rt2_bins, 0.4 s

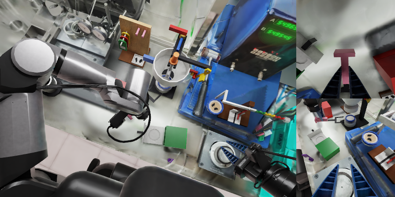R 280 -256 173, 37 65 -67, 87 -49 1, 26. L 320 102 63, 0 1 -100, 43 90 1, 14. Camera 159 44 882, 26 3 -96, 33 -94 6

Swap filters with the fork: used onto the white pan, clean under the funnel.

0 128 128 128 128 128 128 189 112 136 120 128 128 128 255
